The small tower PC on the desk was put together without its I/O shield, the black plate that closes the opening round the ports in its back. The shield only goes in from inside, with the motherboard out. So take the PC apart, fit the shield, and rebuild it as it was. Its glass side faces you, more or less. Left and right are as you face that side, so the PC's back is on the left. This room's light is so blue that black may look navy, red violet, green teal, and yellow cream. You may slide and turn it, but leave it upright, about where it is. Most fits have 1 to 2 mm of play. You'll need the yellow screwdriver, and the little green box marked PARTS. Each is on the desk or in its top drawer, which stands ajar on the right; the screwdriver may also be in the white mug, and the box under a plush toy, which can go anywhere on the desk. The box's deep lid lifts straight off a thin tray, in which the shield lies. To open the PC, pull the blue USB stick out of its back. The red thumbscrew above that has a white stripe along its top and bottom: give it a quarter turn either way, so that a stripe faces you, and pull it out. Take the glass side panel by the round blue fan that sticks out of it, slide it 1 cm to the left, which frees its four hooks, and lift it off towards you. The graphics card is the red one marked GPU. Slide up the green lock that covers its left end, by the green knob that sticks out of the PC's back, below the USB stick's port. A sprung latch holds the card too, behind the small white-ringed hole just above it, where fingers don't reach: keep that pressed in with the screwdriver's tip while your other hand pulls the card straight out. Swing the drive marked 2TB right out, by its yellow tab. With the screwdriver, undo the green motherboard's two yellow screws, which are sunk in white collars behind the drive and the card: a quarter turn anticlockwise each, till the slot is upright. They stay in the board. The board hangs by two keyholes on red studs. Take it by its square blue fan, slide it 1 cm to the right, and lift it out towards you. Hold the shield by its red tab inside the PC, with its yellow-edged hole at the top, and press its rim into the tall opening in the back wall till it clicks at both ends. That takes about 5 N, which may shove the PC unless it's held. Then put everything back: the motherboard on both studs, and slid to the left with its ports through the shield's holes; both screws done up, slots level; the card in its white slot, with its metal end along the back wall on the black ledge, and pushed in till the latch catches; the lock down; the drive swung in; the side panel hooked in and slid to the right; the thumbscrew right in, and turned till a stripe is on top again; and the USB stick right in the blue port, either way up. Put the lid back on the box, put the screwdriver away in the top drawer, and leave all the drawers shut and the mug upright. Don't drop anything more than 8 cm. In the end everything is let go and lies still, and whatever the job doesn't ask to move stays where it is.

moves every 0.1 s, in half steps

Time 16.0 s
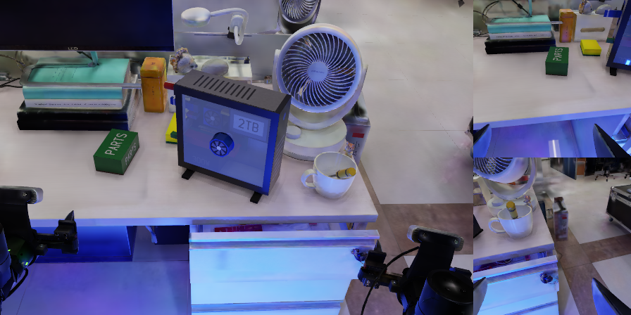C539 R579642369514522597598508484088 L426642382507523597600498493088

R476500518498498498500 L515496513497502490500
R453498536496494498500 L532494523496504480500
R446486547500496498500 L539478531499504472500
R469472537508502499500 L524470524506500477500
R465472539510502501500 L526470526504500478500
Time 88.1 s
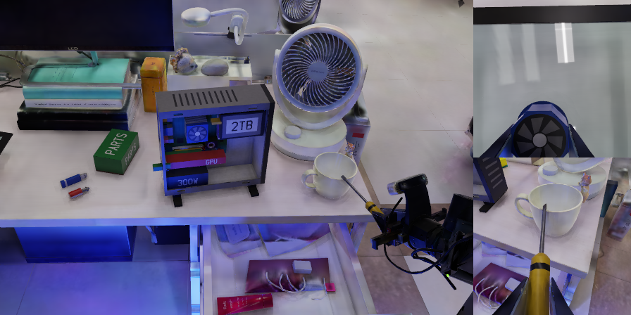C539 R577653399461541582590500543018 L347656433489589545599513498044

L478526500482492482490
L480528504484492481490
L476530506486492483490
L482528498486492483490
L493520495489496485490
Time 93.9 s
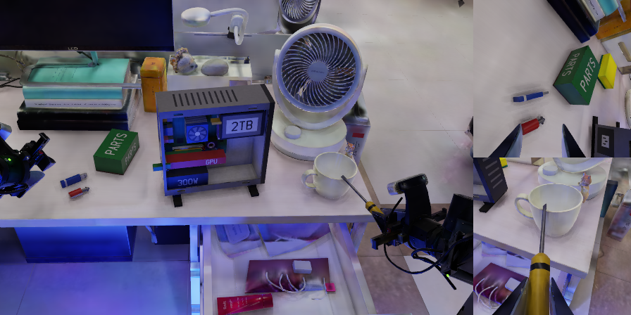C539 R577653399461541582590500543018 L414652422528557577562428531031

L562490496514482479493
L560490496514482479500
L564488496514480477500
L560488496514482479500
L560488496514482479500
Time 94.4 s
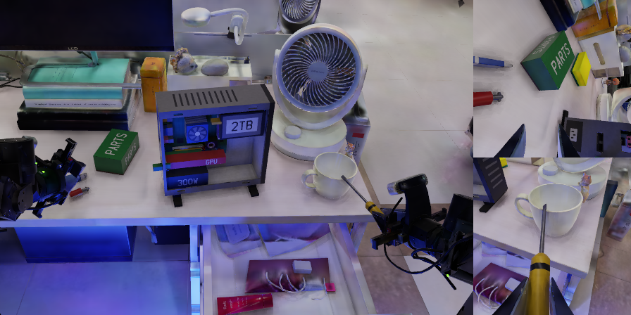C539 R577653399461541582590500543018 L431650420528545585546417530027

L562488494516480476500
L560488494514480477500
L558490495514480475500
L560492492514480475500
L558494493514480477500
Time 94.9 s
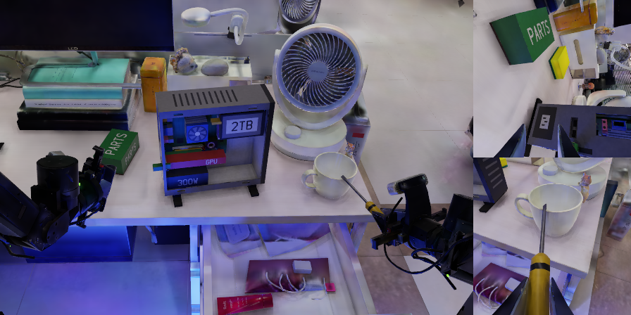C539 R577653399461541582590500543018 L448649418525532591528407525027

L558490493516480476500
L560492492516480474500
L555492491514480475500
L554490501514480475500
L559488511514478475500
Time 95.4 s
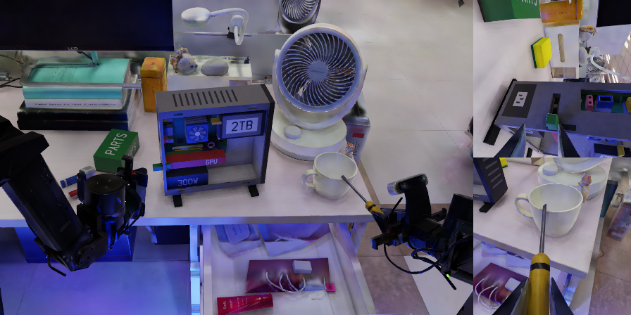C539 R577653399461541582590500543018 L464648417519519596509402518027

L541492510510484481500
L513498529505490489500
L493504551504492496500
L493490537
L497476510
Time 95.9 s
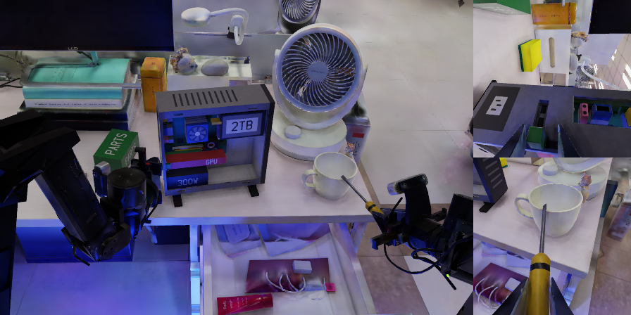C539 R577653399461541582590500543018 L468646424514514598502401514027

L498464498
L498462498
L500478478
L502496454
L528476457506496497500
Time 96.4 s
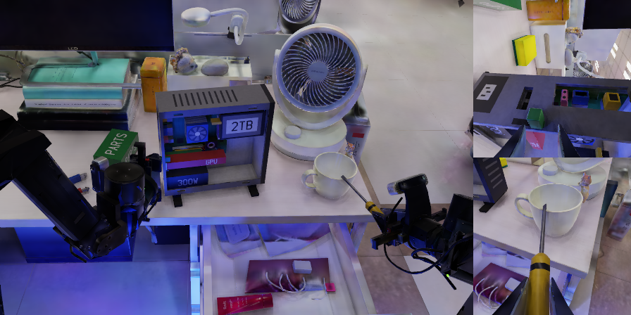C539 R577653399461541582590500543018 L470640419515515598503401514027

L552458473510492497500
L572448497512490497500
L576448515512488499500
L578452523510488501500
L580454523508486503500
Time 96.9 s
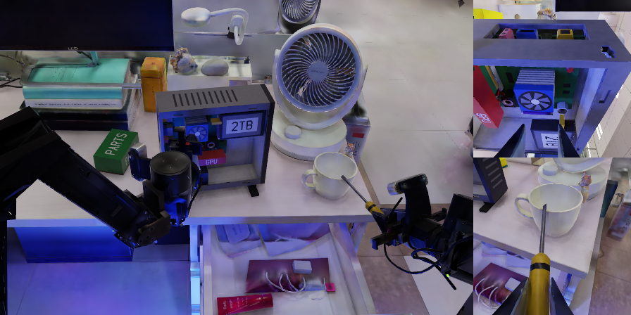C539 R577653399461541582590500543018 L489626420510503599498400503027

L557470529506488503500
L531486533502492504500
L513496533500494504500
L508498525
L504504522
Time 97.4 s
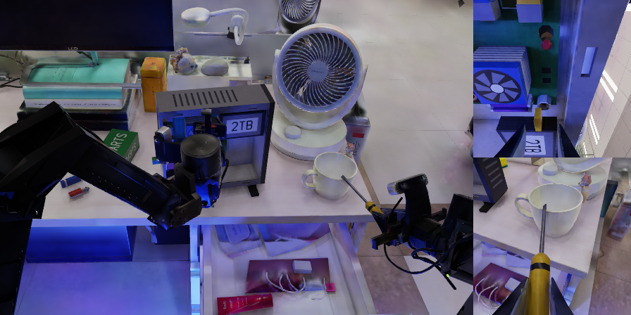C539 R577653399461541582590500543018 L497621427506500600498400500027

L500508520
L498508518
L499506516
L501506516
L501506516
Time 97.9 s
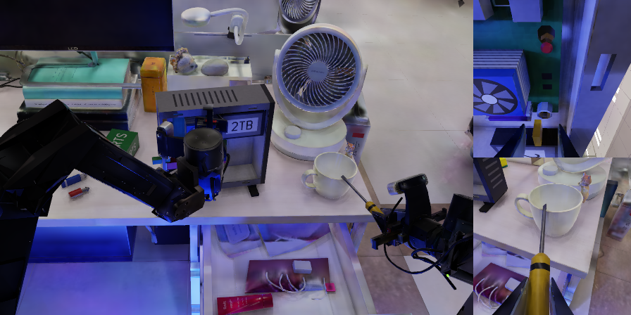C539 R577653399461541582590500543018 L497622431506501600499400501027

L499504516
L499504510500498502485
L497502506502498500485
L498502502500498500492
hold
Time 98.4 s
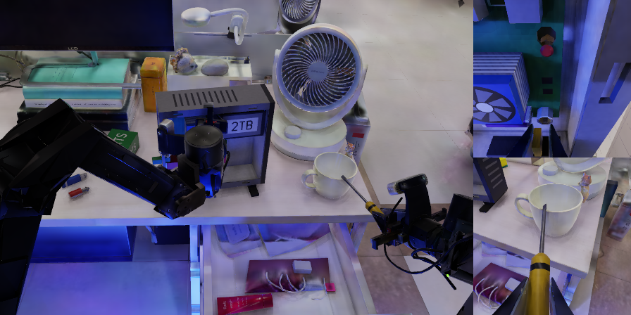C539 R577653399461541582590500543018 L497622433505500600500400500012

L498504500
L496504500
L496504500500498500494
L498504500500500500494
hold
hold
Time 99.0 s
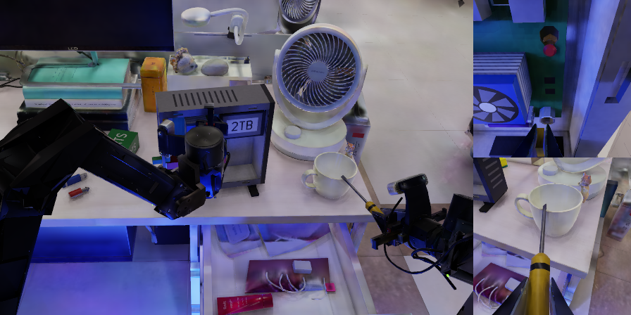C539 R577653399461541582590500543018 L497623433506501600500400501006

hold
hold
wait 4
L503500486500496500500
L505500471
L510500457500492500500
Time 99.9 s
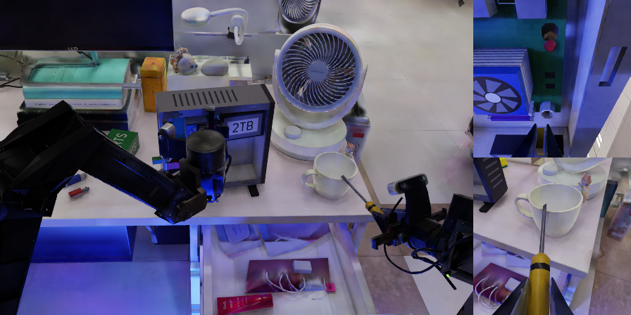C539 R577653399461541582590500543018 L498622430504500600500400500006

L515500450498492500500
L521500450498490500500
L527500449498492500500
L534498455500490500500
L538498458500490500500
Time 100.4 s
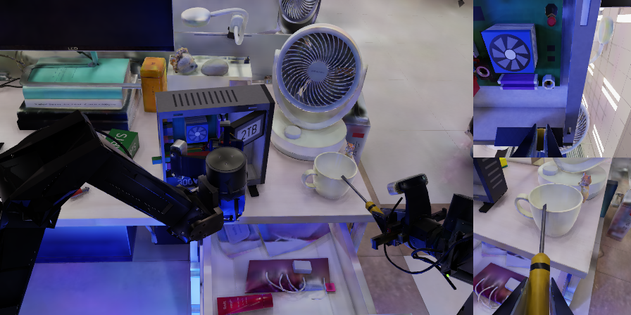C539 R577653399461541582590500543018 L504622419496501600500400501006

L545498462500492500500
L551498463500492502500
L558496471498494502500
L560496474498496502500
L565496482500496502500
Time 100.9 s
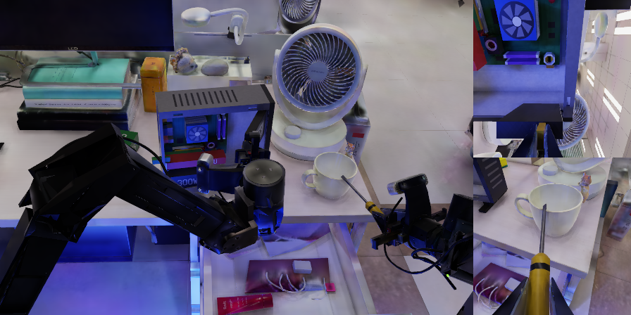C539 R577653399461541582590500543018 L514622412486501599500400501006

L567496486500498500500
L566496494500500500500
L556496501500500502500
L550496501
L534496503
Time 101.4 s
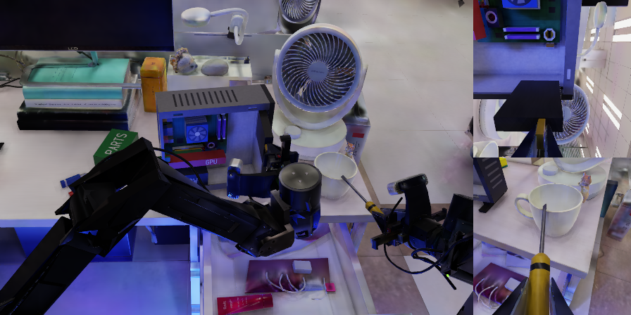C539 R577653399461541582590500543018 L524622411481501598499400501006

L529496505500504502500
L531496505
L533496507
L529496507500506502500
L529494507
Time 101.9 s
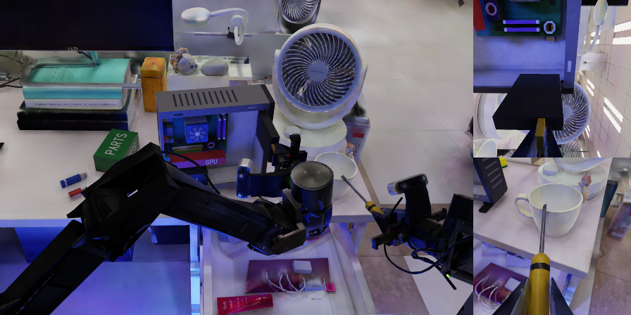C539 R577653399461541582590500543018 L527623412478501598499400501006

L531496509500506502500
L531496509500508502500
L525494508500508502500
L521496506502508502500
L516496504502508502500
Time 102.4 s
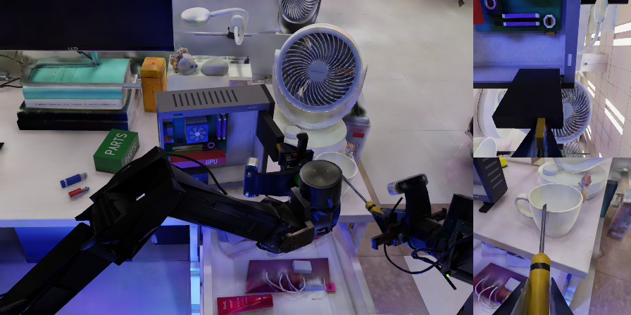C539 R577653399461541582590500543018 L530623413477501597500400501006

L516494504502510500500
L514494505502510502500
L514496505500510502500
L514496503500508500500
L510496501
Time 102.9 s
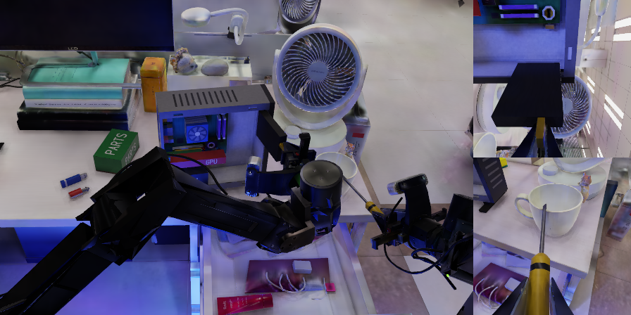C539 R577653399461541582590500543018 L531623413481501598500400501006

hold
hold
hold
R474494496495502514490 L500498500500502500518
R447488491491502529490 L500498500502502500518
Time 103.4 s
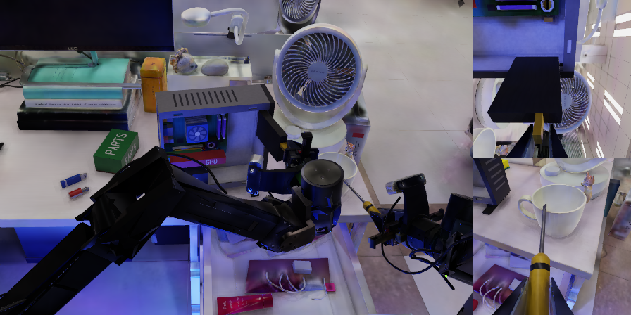C539 R574652398459540582590505543018 L533622414484501599500400501018

R435484490488504539490 L472502475500494500511
R437486490486506539490 L453510450498492502500
R461490496490506527490 L464506457
R470494497492506523490 L458514484500498498500
R466494497492506523490 L438530506500500500500
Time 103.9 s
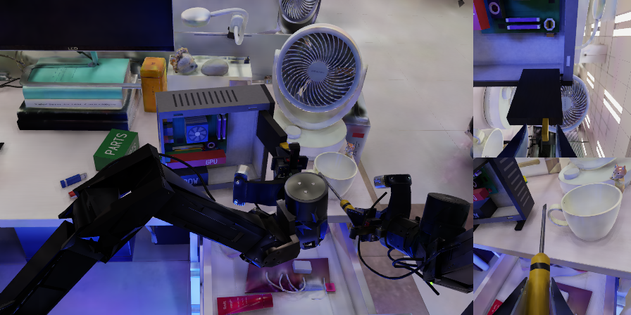C539 R562650396451537579587530540018 L525624407484501599501400501023

R459492496490506525490 L431536514500500498500
R460492498490506527490 L435534518502502496500
R460492498490506527490 L437536518502504496500
R460494498492506527490 L438538520502504496500
R462494498492506527490 L436538522502504498513
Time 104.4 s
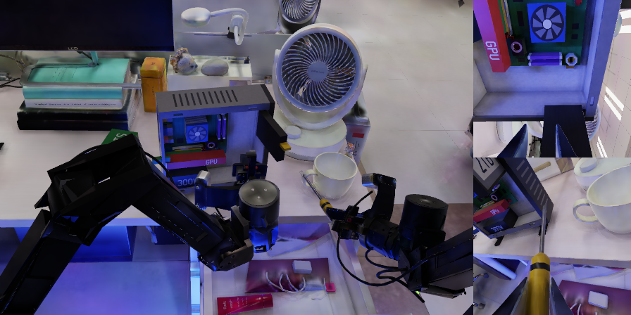C539 R551648395446532578579550535018 L510633412489501599501400501026

R460494498492508527490 L436538522502504498513
R460492500490508527490 L438536520502504498508
R462494500490506527490 L438536520502504496500
R462494502491506529490 L436536522502504496500
R462496500492506527490 L436536522
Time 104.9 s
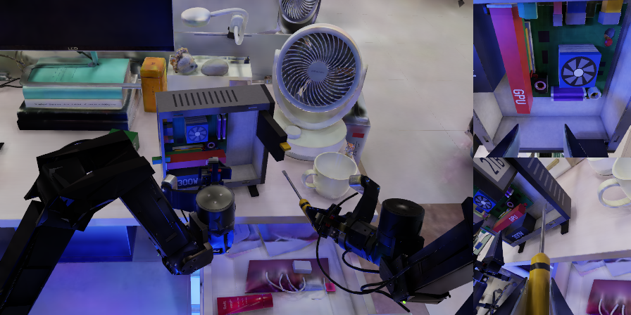C539 R541648394442527577568568528018 L496641418494501600501400501036

R462492502492508527490 L436536522502502498500
R460492502492508527490 L436540522500504500500
R462492502492506527490 L438544520
R454492500491508533490 L461528510
R446490501489508537490 L482514502
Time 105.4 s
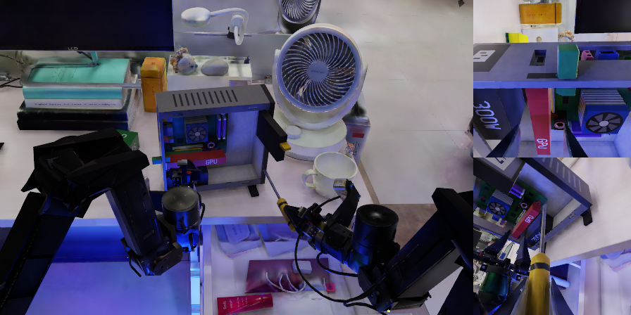C539 R529647393439520576551583520018 L484648423496501600500400501036

R442488501488508541490 L496506496
R442484503488510541490 L493508495
R442482505490510541490 L493508495
R442484505490510543490 L493508495
R444484505488510543490 L494508497
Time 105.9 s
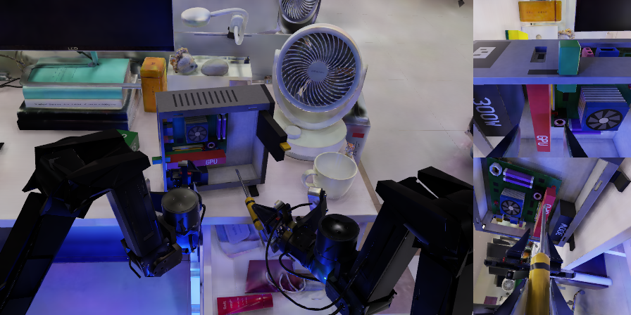C539 R514646393437510577524597507018 L484648423497500600500400500036

R444482505488510543490 L494506499
R447482515490510539490 L496502500
R454486522491508535490
R476490518494508523490
R490494525497506510490
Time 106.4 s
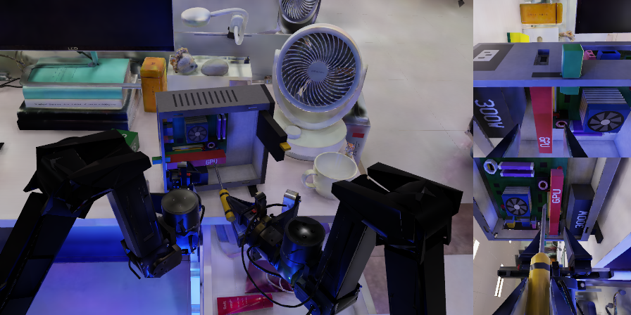C539 R503644396439501579501600499018 L484648423496501600500400501036

R497496534
R497502534
R500504520
R499502514
R499502516
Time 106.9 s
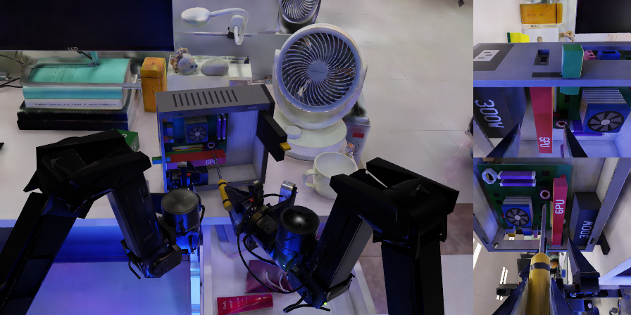C539 R502643402440500580500600499018 L484648423496501600500400501036

R498502518
R497504516
R499502516
R499502516
R499502512
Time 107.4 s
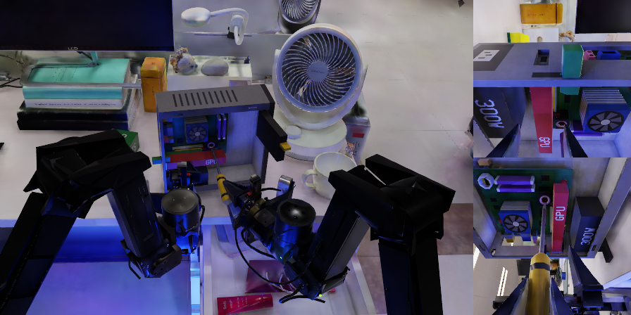C539 R501643406440500580500600499018 L484648423496501600500400501036

R501504506
R502502504
hold
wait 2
R500500504502500500490 L500500504
R499500506504500498490 L499500510
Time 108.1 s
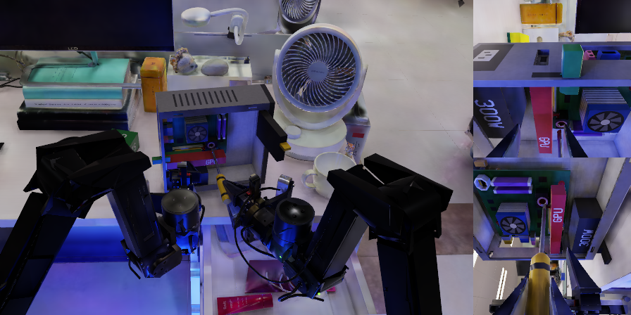C539 R501644407440501580500600499018 L484648423496500600500400500036

R498498504 L499500512
R496496504504498498490 L499502514502500502500
R497496506504498496490 L501504514
R497498506 L503500510
R499502506 L501496512
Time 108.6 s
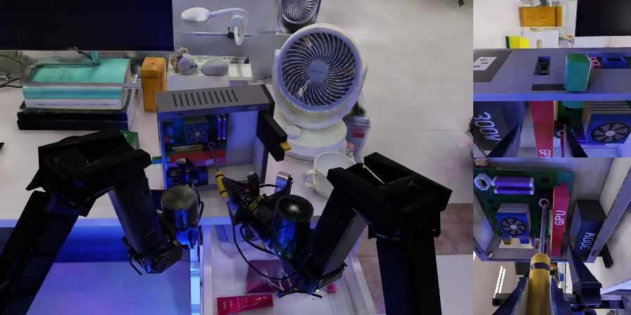C539 R500644408440500580502600501018 L483649426495500600500400500036

R499500506 L501498514
R498502504 L503500512
R496502504 L503502512500500502500
R497502506 L503502514
R498500504 L501502512
